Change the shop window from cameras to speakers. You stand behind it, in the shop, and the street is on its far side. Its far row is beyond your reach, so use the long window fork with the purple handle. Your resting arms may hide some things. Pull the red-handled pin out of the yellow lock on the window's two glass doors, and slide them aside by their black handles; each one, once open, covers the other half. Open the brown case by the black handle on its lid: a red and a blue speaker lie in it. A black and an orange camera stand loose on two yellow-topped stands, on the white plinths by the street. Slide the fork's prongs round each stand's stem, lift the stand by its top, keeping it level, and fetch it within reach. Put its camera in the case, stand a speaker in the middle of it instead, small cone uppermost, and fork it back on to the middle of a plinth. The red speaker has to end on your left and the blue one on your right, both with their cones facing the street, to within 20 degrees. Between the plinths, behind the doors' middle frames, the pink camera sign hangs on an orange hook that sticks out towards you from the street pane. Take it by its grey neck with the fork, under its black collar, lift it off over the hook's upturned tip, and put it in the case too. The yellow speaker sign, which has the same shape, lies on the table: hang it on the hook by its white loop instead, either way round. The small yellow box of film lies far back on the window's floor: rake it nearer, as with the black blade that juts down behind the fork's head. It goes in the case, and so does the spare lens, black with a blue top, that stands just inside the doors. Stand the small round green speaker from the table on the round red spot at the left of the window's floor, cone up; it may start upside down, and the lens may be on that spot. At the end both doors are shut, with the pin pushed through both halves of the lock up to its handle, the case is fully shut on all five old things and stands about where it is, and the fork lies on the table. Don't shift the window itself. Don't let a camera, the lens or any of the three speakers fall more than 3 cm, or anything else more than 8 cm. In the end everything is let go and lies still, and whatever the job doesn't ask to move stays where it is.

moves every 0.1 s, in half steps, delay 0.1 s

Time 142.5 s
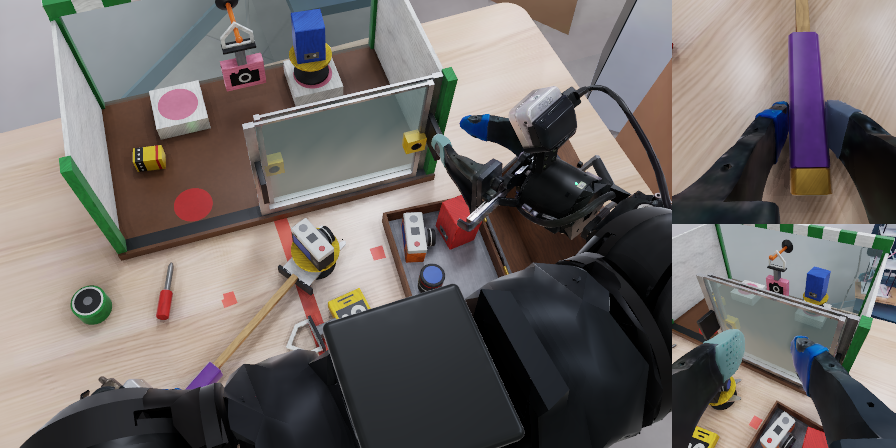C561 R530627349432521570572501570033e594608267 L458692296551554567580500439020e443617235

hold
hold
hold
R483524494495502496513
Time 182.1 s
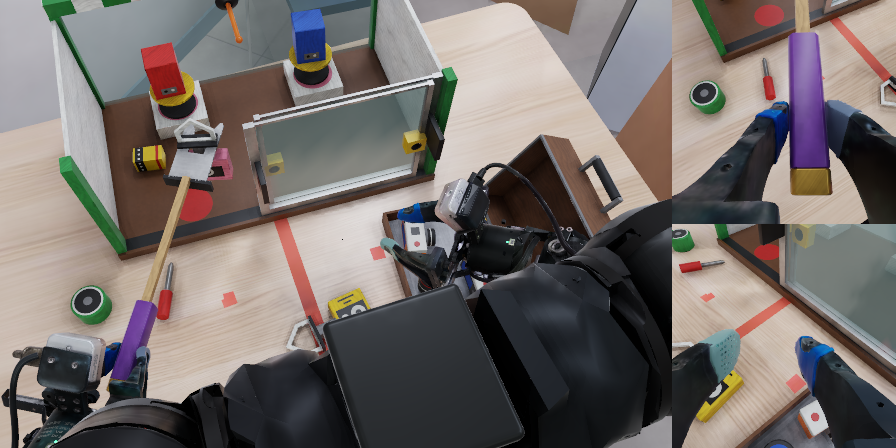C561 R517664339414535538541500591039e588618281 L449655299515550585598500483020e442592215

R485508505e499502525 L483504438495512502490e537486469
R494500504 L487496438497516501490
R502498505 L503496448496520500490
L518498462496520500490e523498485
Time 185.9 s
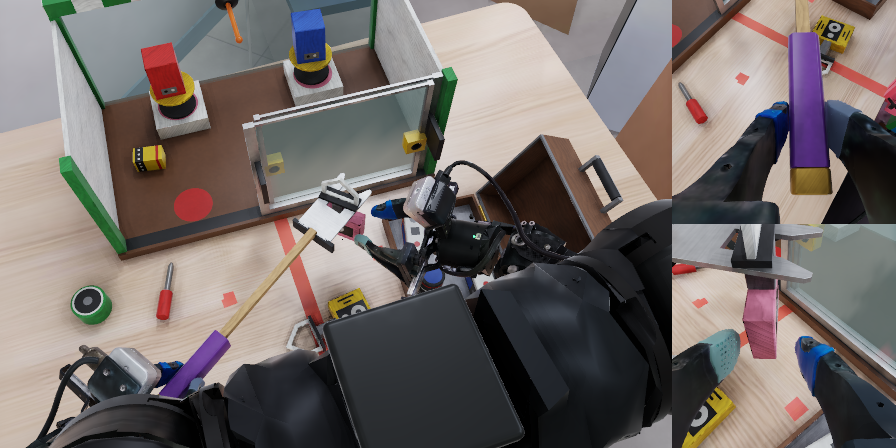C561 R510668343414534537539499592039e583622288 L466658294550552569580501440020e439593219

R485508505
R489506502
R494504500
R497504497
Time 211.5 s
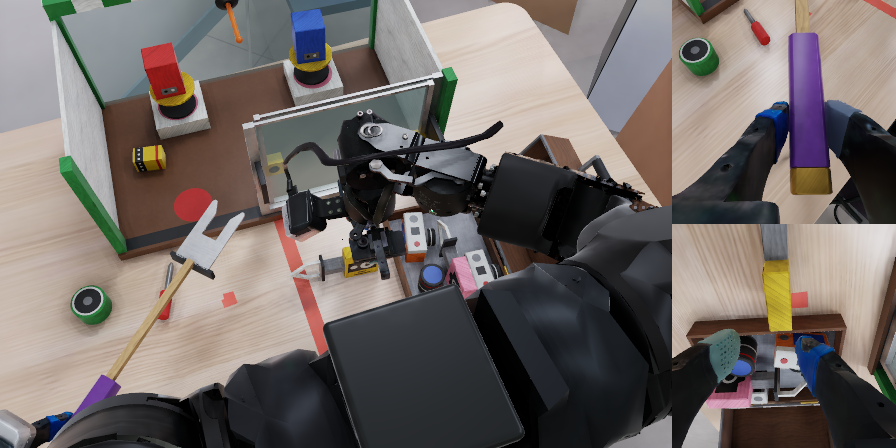C561 R513675340507600502481500598039e559619318 L437665284538553576589501455020e433589225

R487508506499492497500e488472532
R492498516504494500500
R494492517506498500500
R490494509
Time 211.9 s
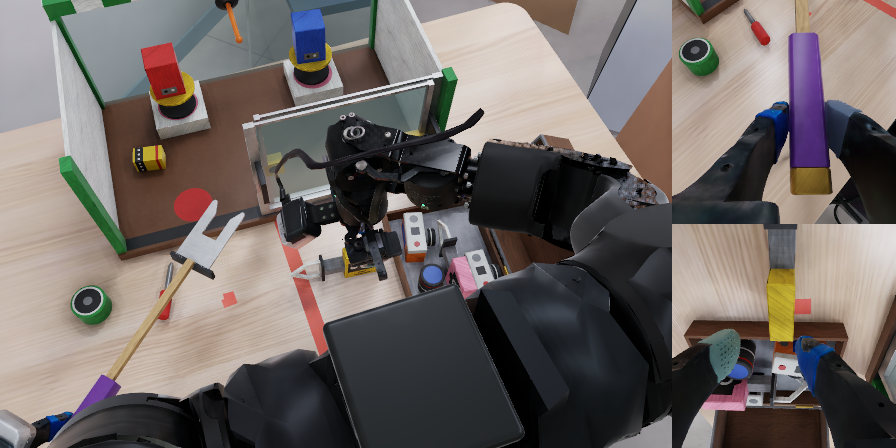C561 R512677340510599500476503597039e557616321 L437665284538553576589501455020e433589225

R489496507
R492496505
R492496505
R492498504
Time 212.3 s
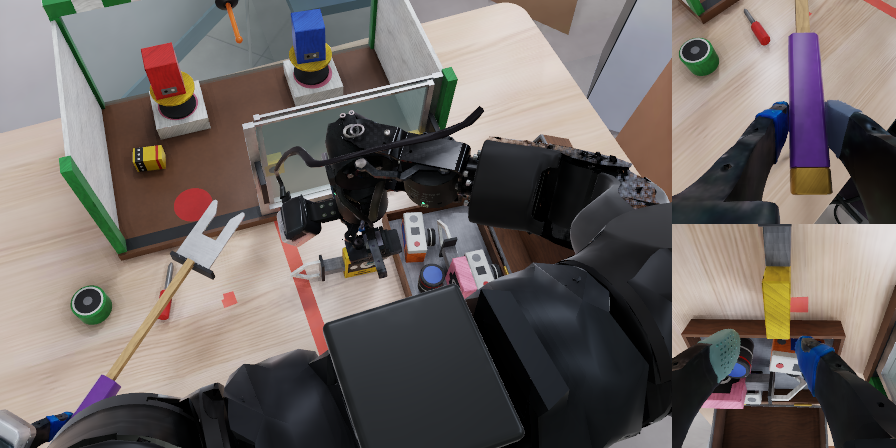C561 R512676340510599500477502597039e557616322 L437665284538553576589501455020e433589225

R493498502
hold
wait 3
R497512503
R494524504
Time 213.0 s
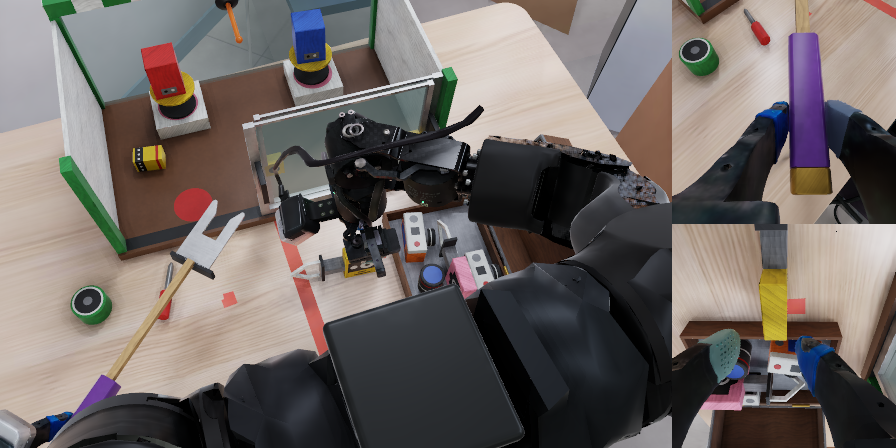C561 R511676341509600501476501597039e557616322 L437665284538553576589501455020e433589225

R497528501500498500500
R498522499e492490510
R501518496e494490511
R505514504
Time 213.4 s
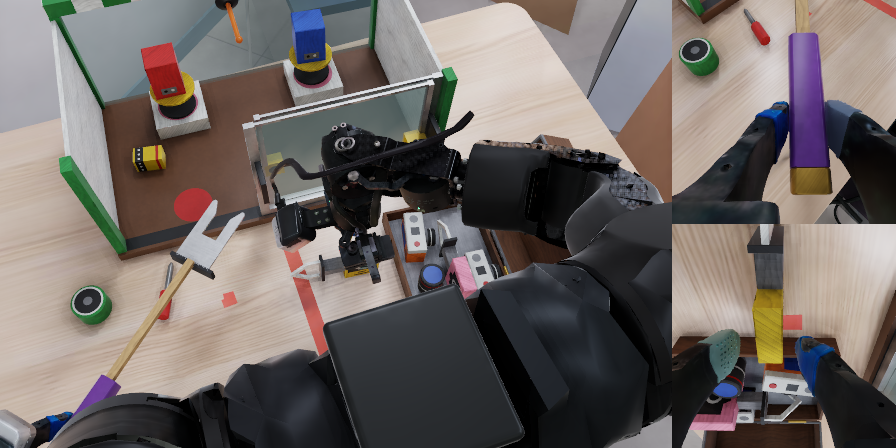C561 R510681341508600501475501597039e555616322 L437665284538553576589501455020e433589225

R504514506
R504516501
R503518499
R503512499
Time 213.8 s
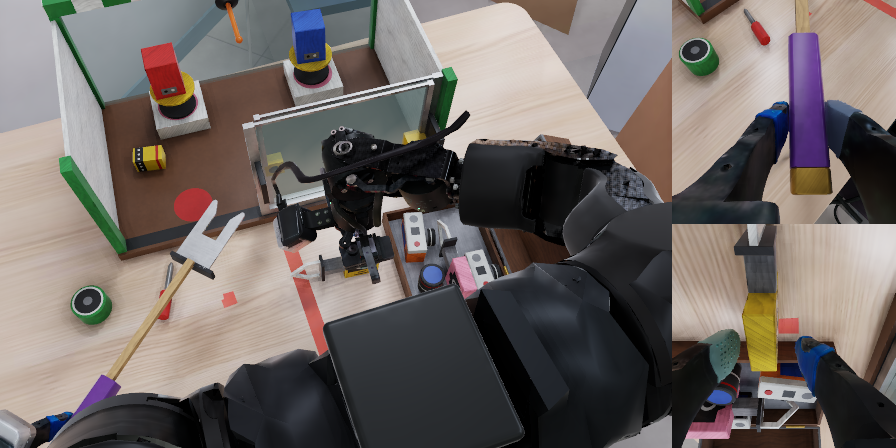C561 R510683342508600502476500597039e555615323 L437665284538553576589501455020e433589225

R503506497
R503504497
R503504497498500499470
R503504497498500499470
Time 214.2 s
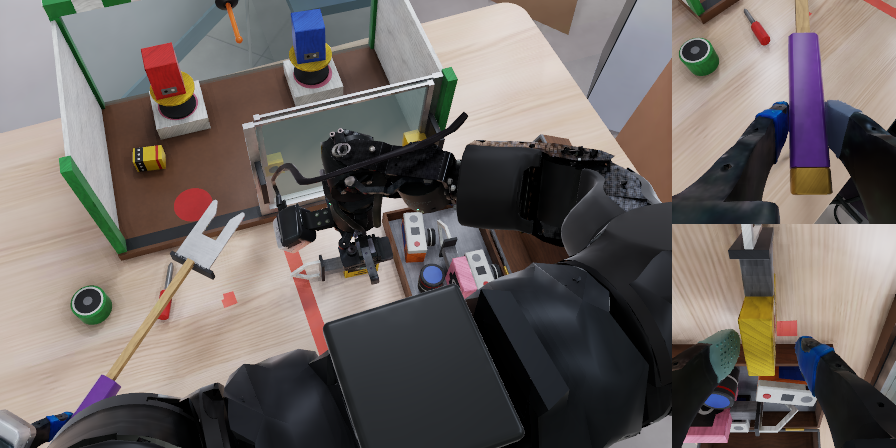C561 R510684342508600502476500597032e554616323 L437665284538553576589501455020e433589225

R503504497499500497483
R503502497499500497491
R503502497498500499492
R503502497498500499492
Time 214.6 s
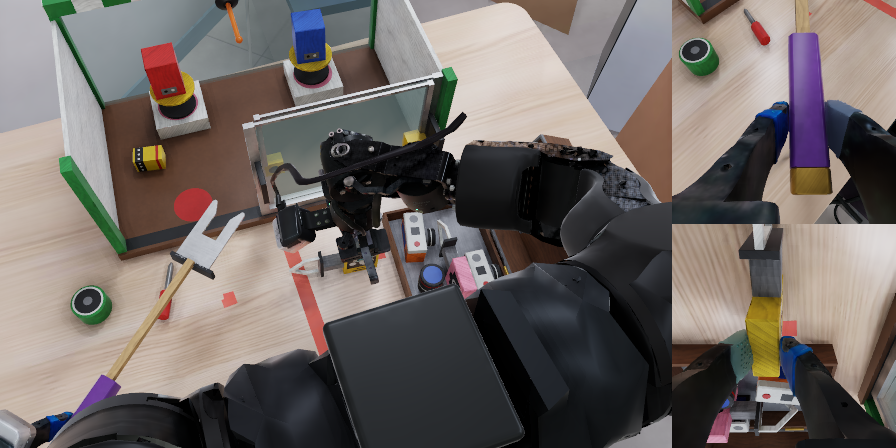C561 R510684342508600503476499597017e554616323 L437665284538553576589501455020e433589225

R503502497
R503502499
hold
hold
hold
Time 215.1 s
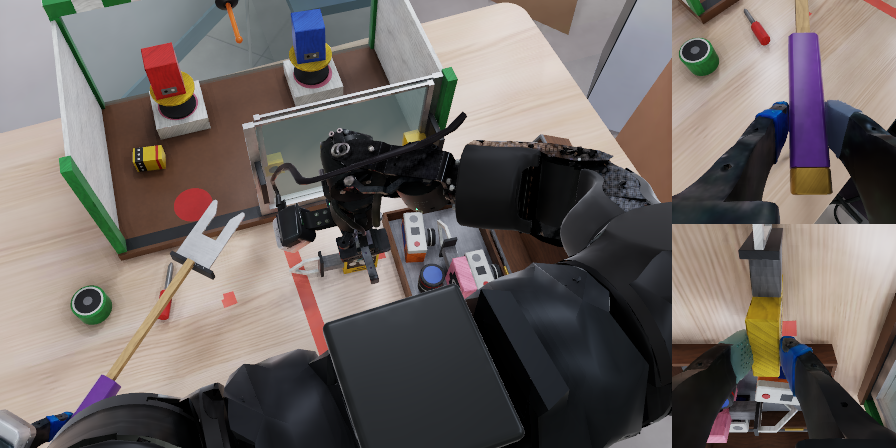C561 R510684342508600502476500597017e554616323 L437665284538553576589501455020e433589225

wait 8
R503480499
R503458499500500500490
R492450504504506517490
R489454511508512531490
R496468511508514535490
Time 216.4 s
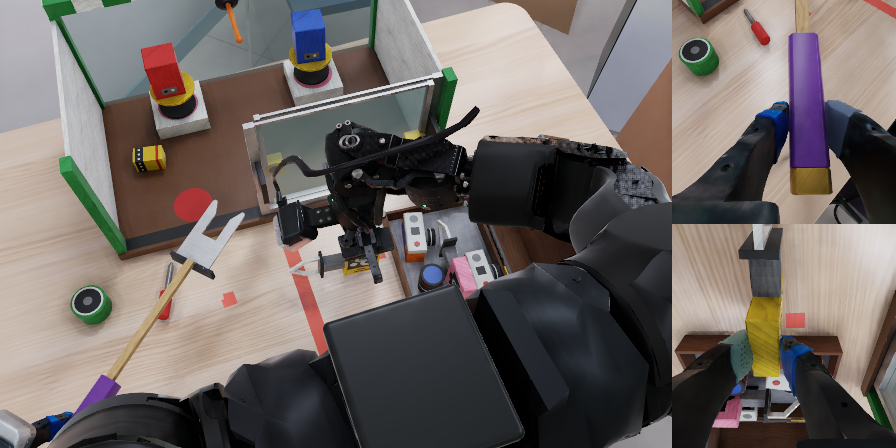C561 R509678340503600501477499597017e558615323 L437665284538553576589501455020e433589225

R500482506508516535490
R500488504508516535490
R500490504506516534490
R502490505506516534490
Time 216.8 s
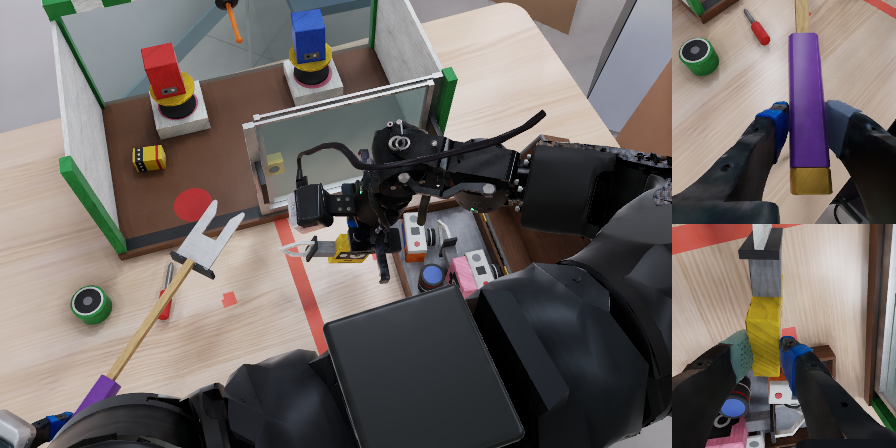C561 R508675341478597506488491599017e569614319 L437665284538553576589501455020e433589225

R502490505508516535490
R503492503506514534490
R501492503506514534490
R500492504507516533490
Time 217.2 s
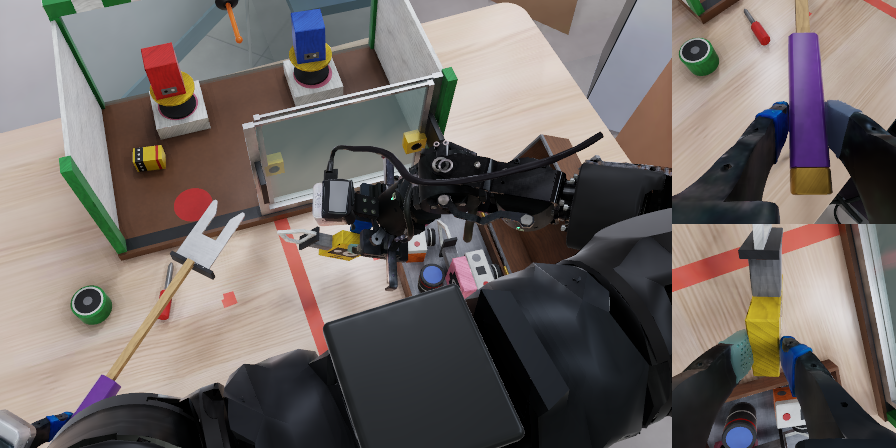C561 R507674341455588513501486599017e578613314 L437665284538553576589501455020e433589225

R501492503506514534490
R501490503506514534490
R502492505507516533490 Le495496509
R500494504507516533490 Le495496509
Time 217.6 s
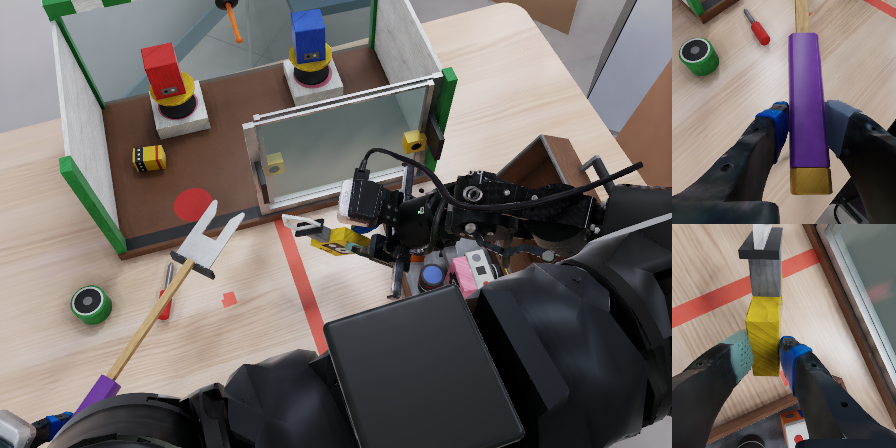C561 R506673341436574522515485598017e584612309 L437665284538553576589501455020e433589225

R500494504506516534490
R500494504506516534490
R500494504506516534490
R499492504506514534490
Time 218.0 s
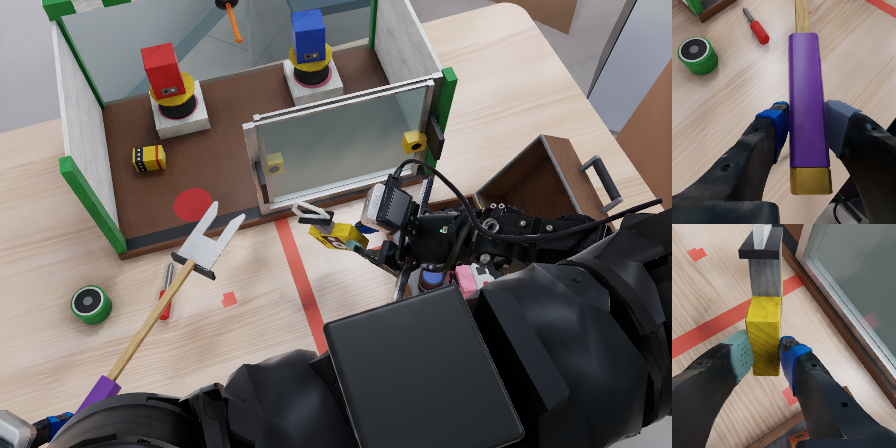C561 R506672341423555532529486595017e586614304 L437665284538553576589501455020e432589226

R495492502506514536490
R494490504506516536490
R494490504506516534490
R492490505506516536490
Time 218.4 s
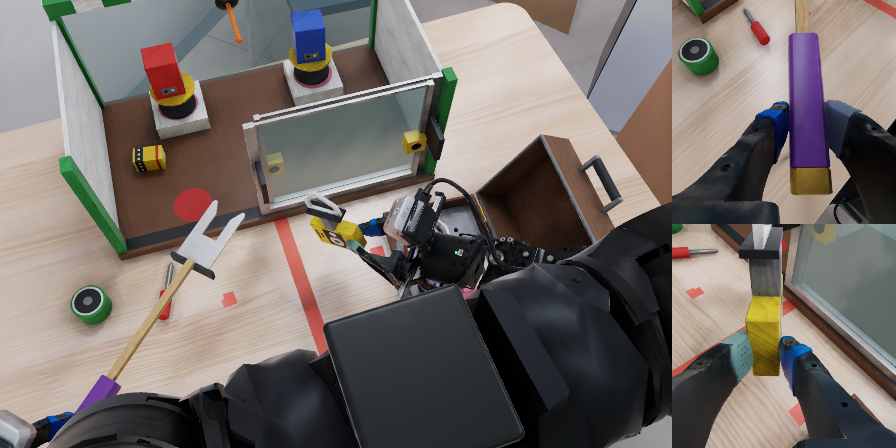C561 R506671341415534541541491591017e585617299 L437665284538553576589501455020e432589226

R492490505506516536490
R492490505505514532490
R491490507505512527490
R493492508503508516490 L524492494500506500490
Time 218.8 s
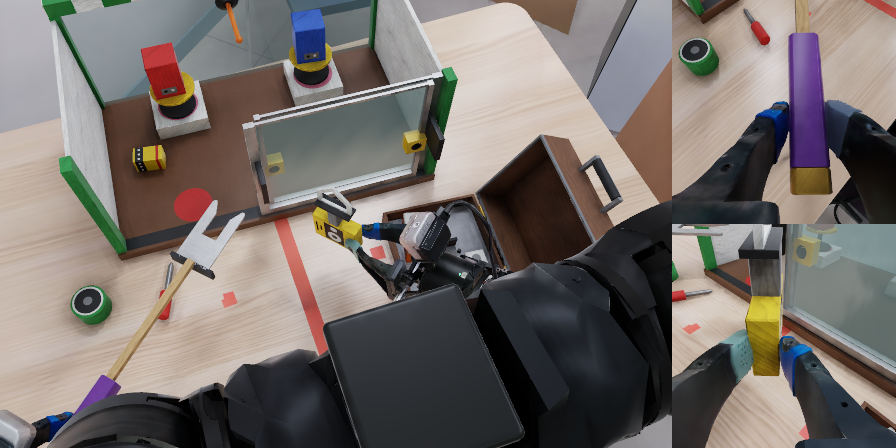C561 R506671341415513550550498586017e580622296 L437665284538553576589501455020e432588227

R493492508502504507490 L548482486498512499490
R495488509 L562482483497516497490
R496488509 L557488489499516497490
R496488509 L547492494499512497490e469476572
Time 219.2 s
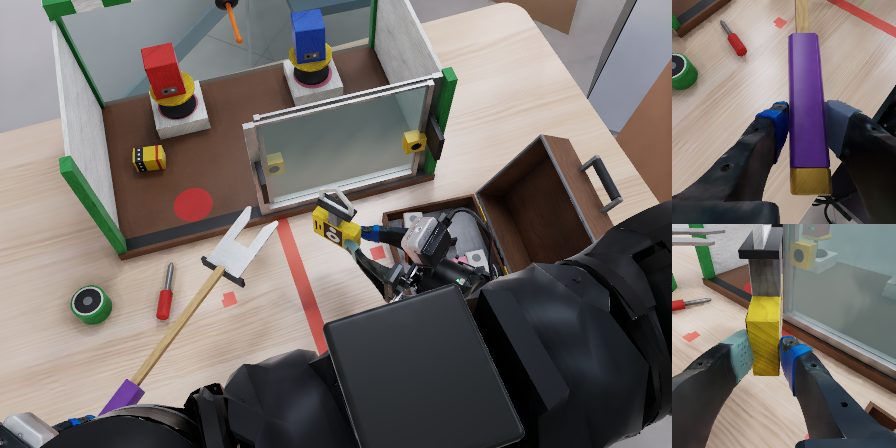C561 R506671341415510552552499585017e578624295 L445662282543553573586501449020e429583231

R496488509 L536494494499508497490e470478574
R495490507 L531500486494510498490
R496494505 L522502487494504498490
R497496503 L519498501500506500490e505500487
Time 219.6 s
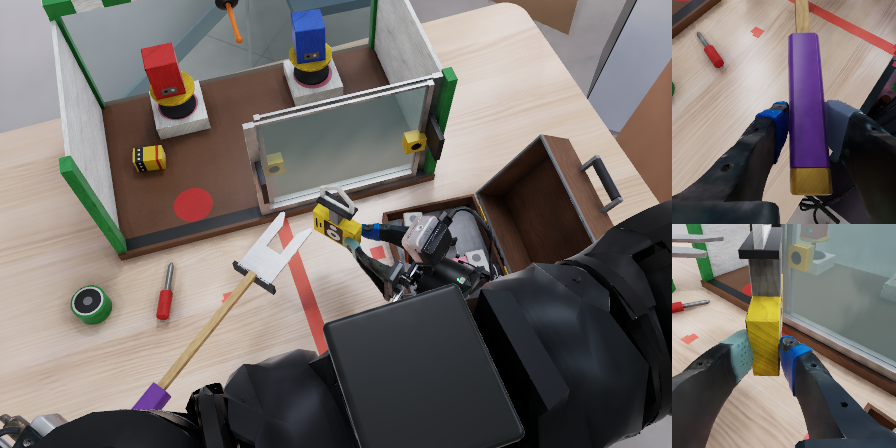C561 R506671341415509552553500585017e578624295 L451661281547553570583499444020e425580241

L518498503e507502477
L518500498501502498490
L518500498
L518500498498504499490
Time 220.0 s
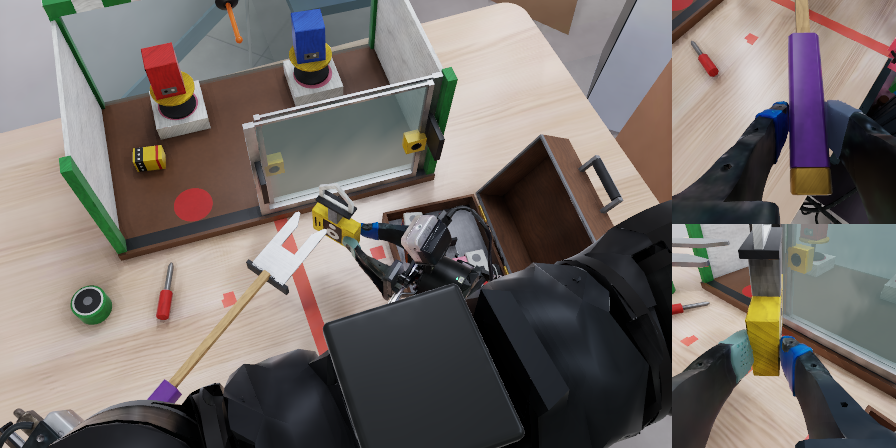C561 R506670342415509553553500585017e578624295 L454661282549553570581501442020e425579239

L515500499
L510502497
L503502497
hold
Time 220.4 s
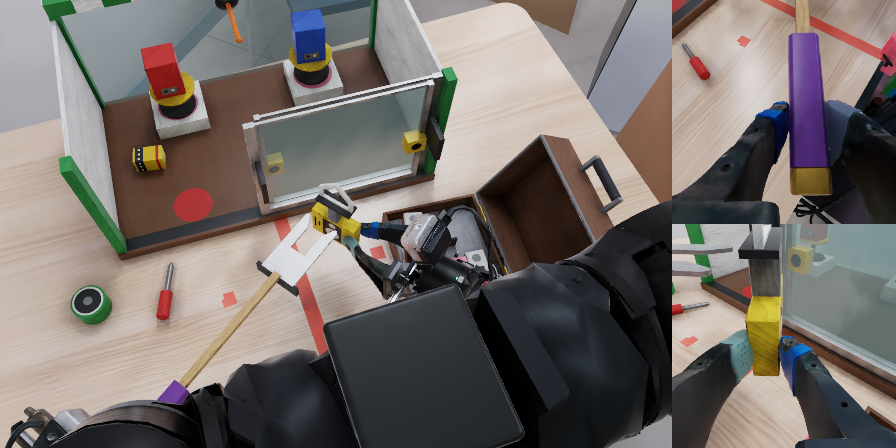C561 R506670342415509553553500585017e578624295 L456661282550553569581500441020e426580238

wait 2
L507504511
L512506524
L520500537
L523496541
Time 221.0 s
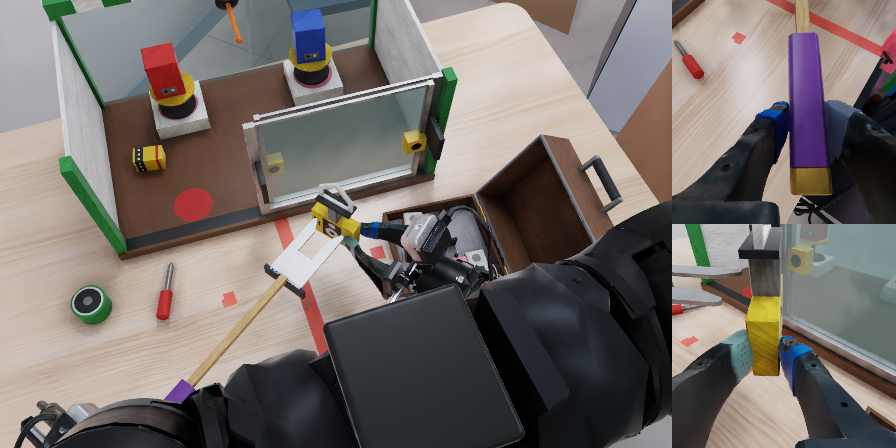C561 R506670342415509553553500585017e578624295 L458663284550555567580499440020e427582235

L525494541
L522494538
L518494526
L515494518
